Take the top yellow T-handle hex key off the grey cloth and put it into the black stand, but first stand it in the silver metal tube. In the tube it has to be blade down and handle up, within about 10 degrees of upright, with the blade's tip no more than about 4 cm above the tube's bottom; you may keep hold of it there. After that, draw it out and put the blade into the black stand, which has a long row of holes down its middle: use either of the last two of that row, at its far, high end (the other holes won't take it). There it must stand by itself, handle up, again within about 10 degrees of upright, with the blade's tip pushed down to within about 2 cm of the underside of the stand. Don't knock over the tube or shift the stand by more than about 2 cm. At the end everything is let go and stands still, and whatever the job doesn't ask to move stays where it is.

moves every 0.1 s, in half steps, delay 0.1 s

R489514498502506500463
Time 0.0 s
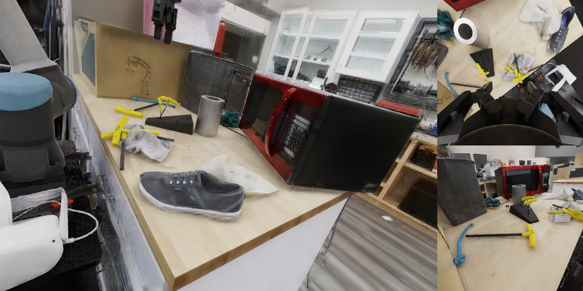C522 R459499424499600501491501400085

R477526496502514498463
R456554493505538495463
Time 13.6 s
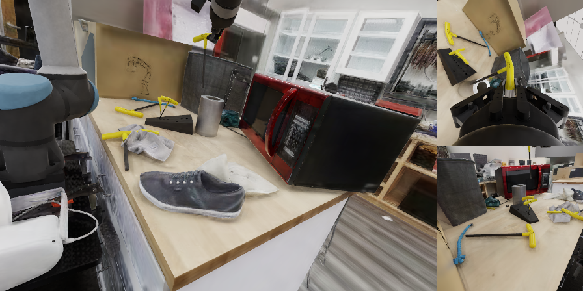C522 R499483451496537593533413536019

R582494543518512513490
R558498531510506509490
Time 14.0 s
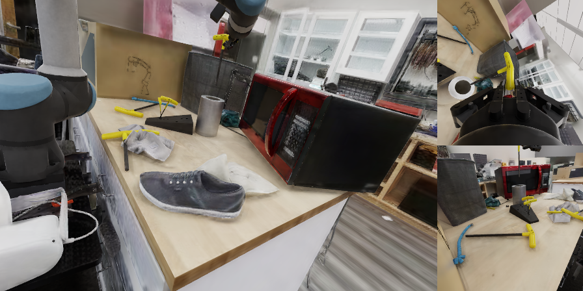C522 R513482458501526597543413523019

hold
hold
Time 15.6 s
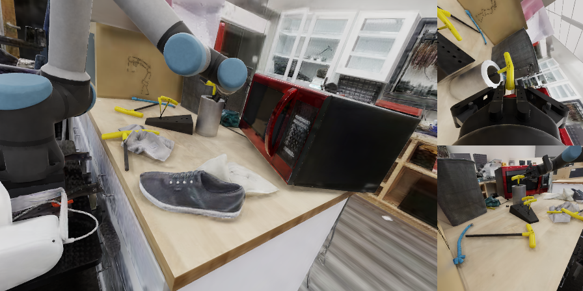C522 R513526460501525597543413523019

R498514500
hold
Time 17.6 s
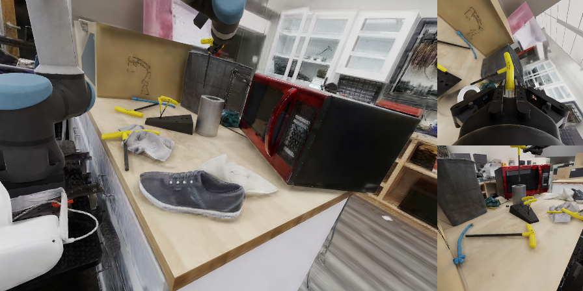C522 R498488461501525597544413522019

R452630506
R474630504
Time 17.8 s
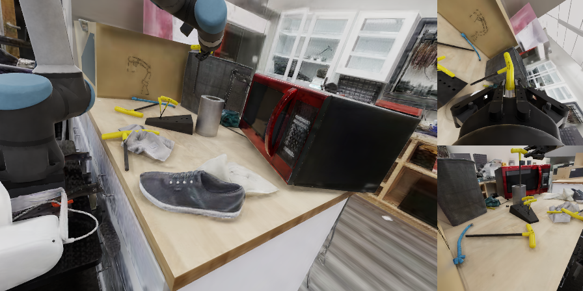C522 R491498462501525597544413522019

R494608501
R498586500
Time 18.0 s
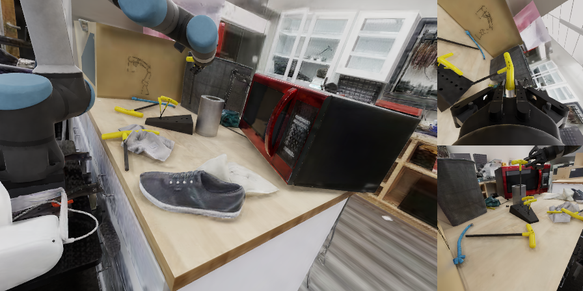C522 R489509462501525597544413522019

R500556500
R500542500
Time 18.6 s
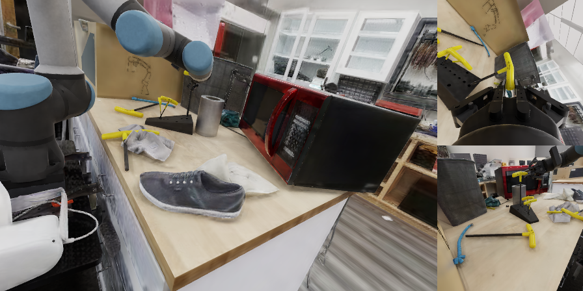C522 R489520462501525597544413522019

hold
R500500500
R500502500
R500504500
R500504500
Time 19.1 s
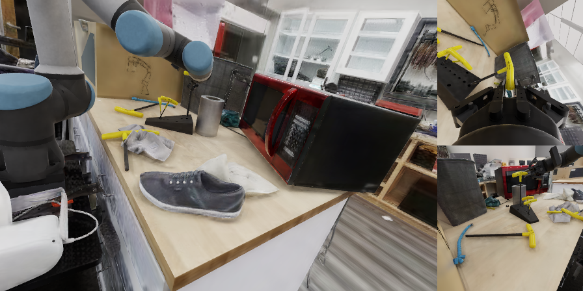C522 R489520462501525597544413522019

R502504500
R502504498
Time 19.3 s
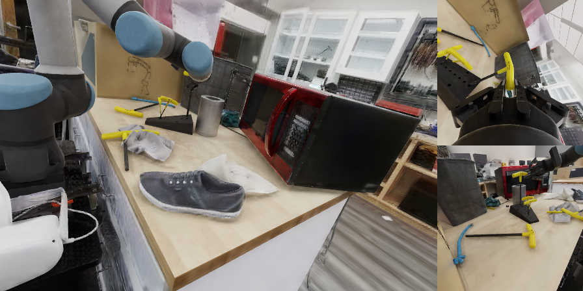C522 R489521462501525597544413522019

R502506498
R500506500
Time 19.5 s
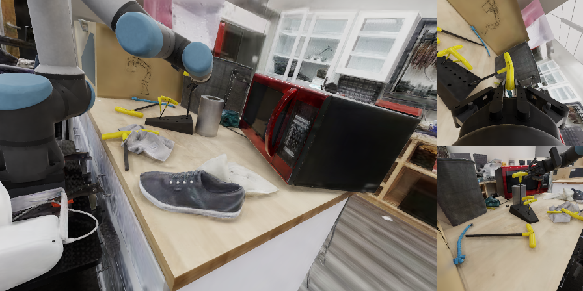C522 R489521462501525597544413522019

R500506500
R500506500
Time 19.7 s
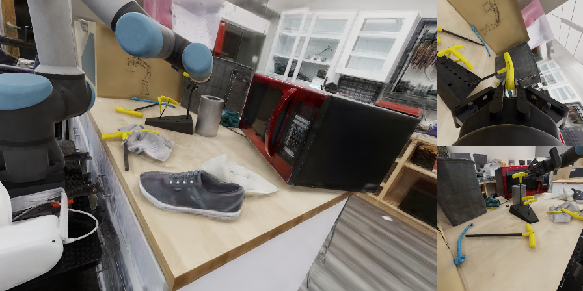C522 R489521462501525597544413522019

R502506500
R502506500
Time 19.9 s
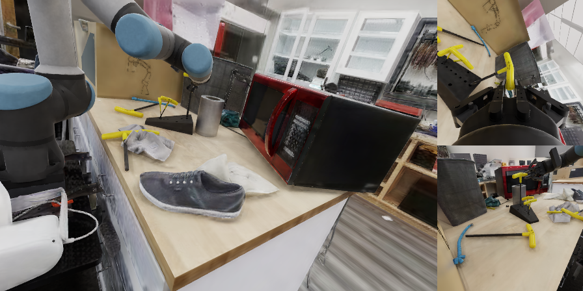C522 R489522462501525597544413522019

R502506500
R500506500
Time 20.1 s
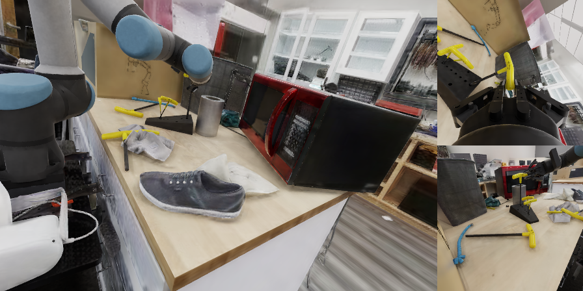C522 R490522462501525597544413522019

R500506500
R500506498
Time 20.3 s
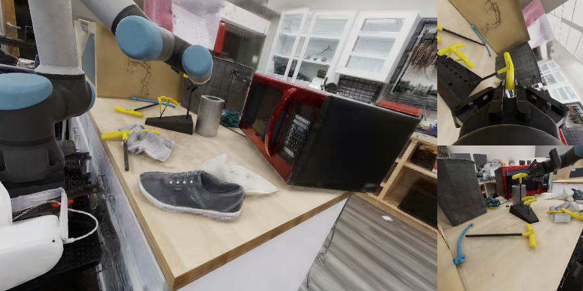C522 R490523462501525597544413522019

R500506498
R500506500
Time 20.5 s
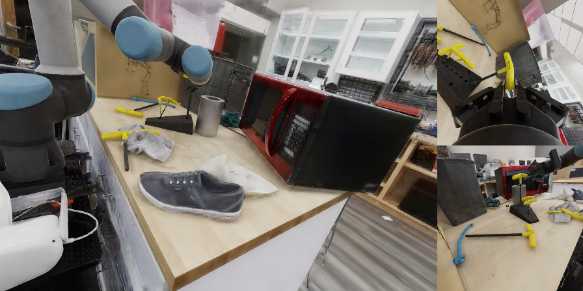C522 R489523462501525597544413522019

R502506500
R502506500
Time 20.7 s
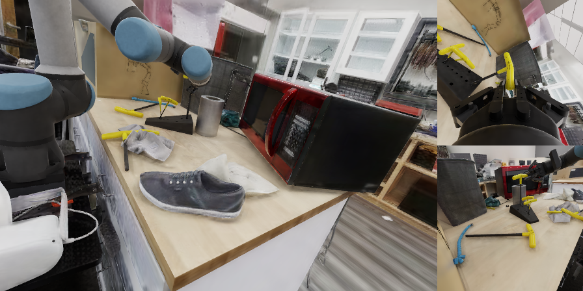C522 R489523462501525597544413522019

R502506500
R500506500
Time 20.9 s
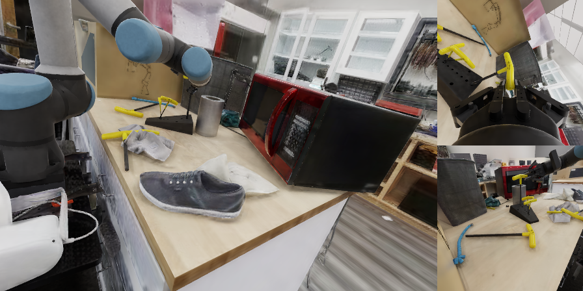C522 R490524462501525597544413522019

R500506500
R500506500
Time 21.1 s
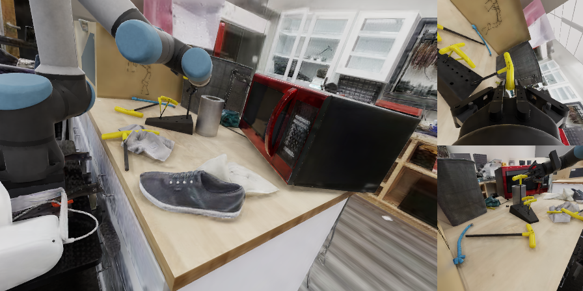C522 R489524462501525597544413522019

R502504500
hold
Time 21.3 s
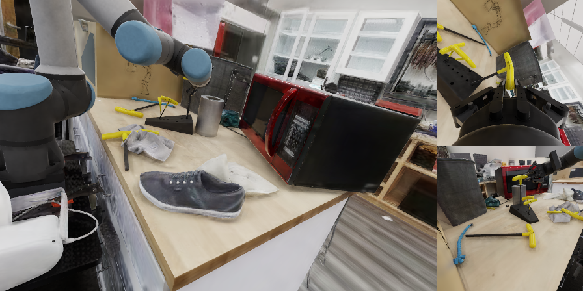C522 R489525462501525597544413522019

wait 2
R500512500
R500522500
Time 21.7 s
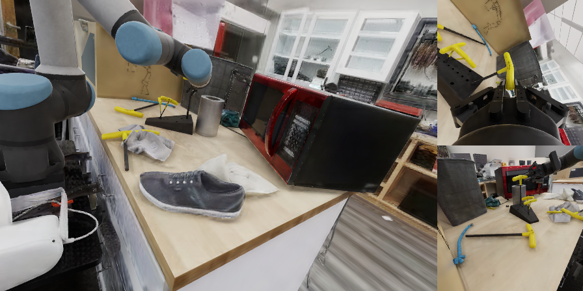C522 R490525462501525597544413522019

R500532500
R500534500
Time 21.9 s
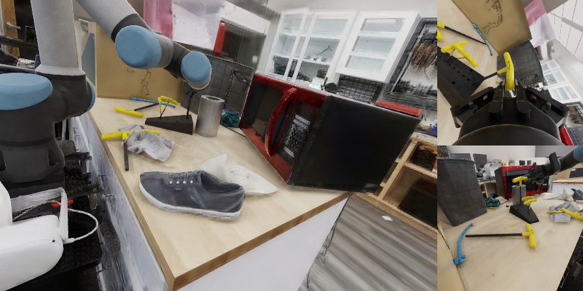C522 R490527462501525597544413522019

R500530500
R500524500
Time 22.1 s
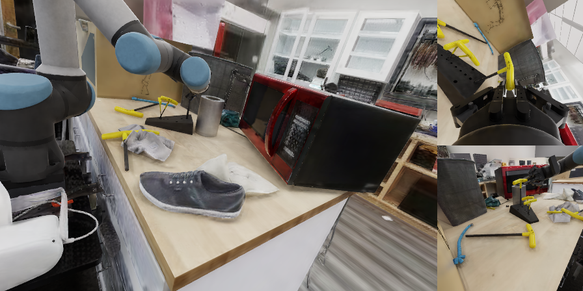C522 R490530462501525597544413522019

R500512500
R500506500
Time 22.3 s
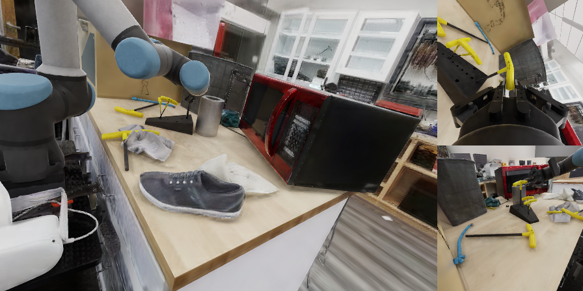C522 R490532462501525597544413522019

hold
hold
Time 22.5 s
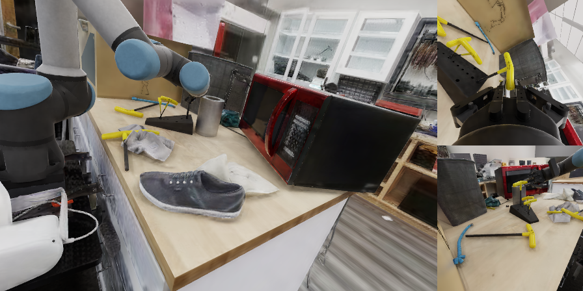C522 R490532462501525597544413522019

R500500498500500500540
R500500498500500500540
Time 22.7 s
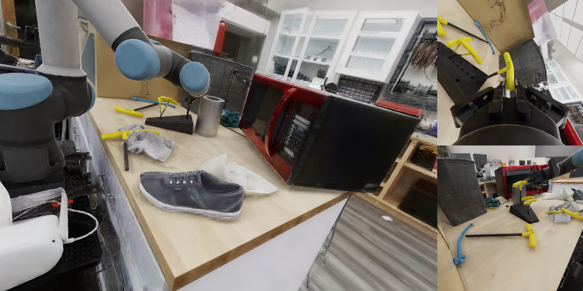C522 R490533462501525597544413522019

R500500498500500498540
R500498500500500498540
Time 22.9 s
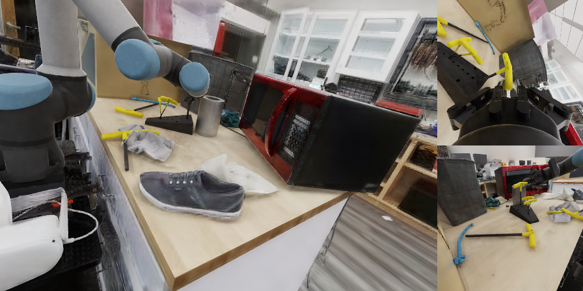C522 R489533462501525597544413522034

R501494482500500500540
R500490464500500500531
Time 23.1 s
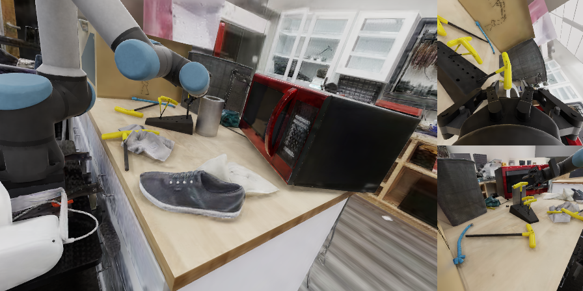C522 R489533462501525597544413522067

R501474431500500498518
R500464415500500498506
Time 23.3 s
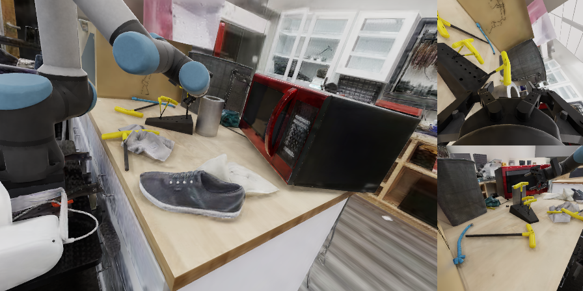C522 R489532458500525597544413522082

R500438415
R500422429
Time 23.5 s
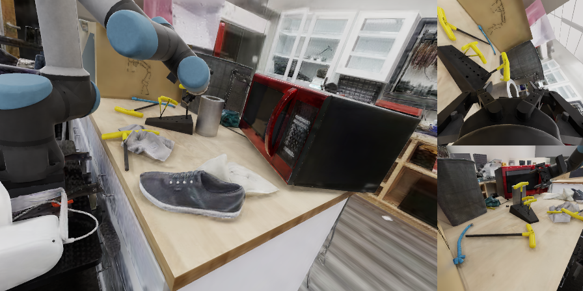C522 R489528450500525597544413522085

R500426453
R503442467
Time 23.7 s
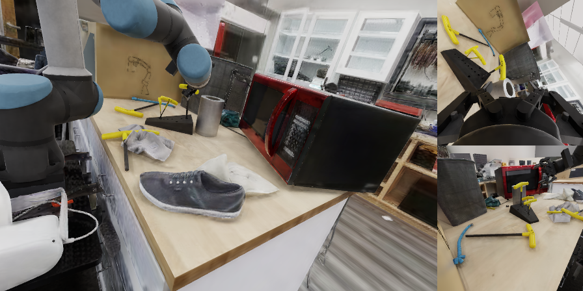C522 R489521444500525597544413522085

R502470486
R503484493
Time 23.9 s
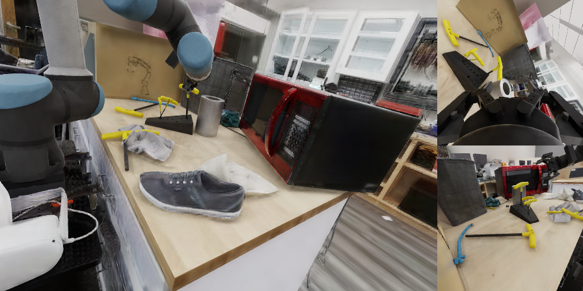C522 R489517442500525597544413522085

hold
hold
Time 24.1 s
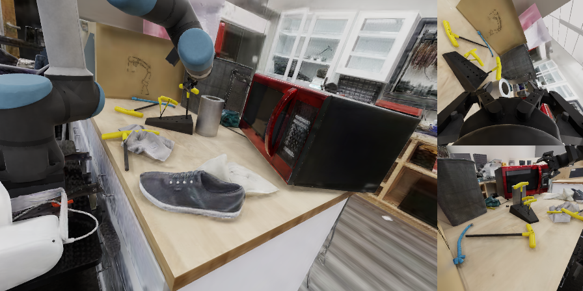C522 R489516442501525597544413522085

hold
hold
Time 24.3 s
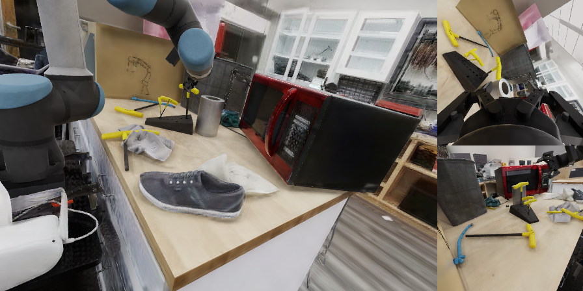C522 R489516442501525597544413522085

hold
hold
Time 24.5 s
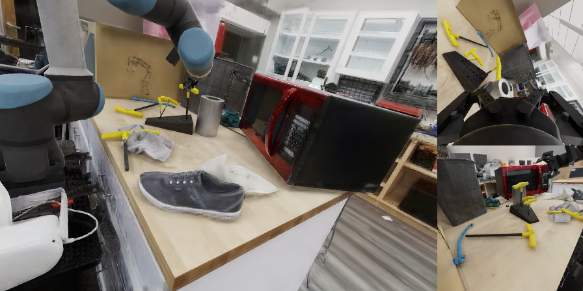C522 R489516442501525597544413522085

hold
hold
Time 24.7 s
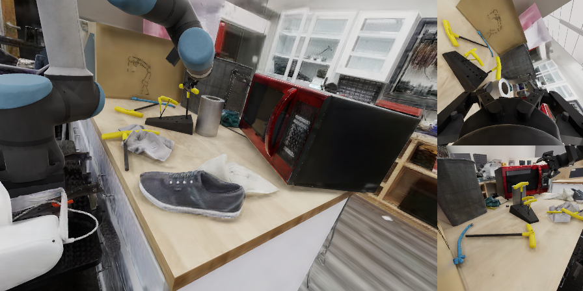C522 R489516442501525597544413522085

hold
hold
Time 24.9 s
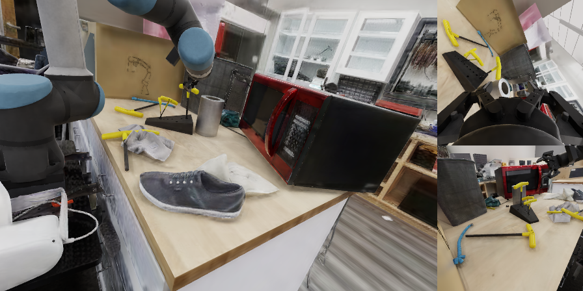C522 R489516442501525597544413522085

hold
hold
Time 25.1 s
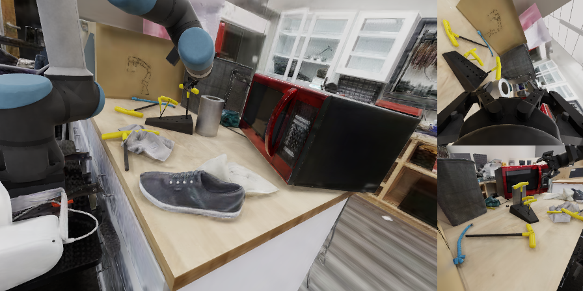C522 R489516442501525597543413522085

done
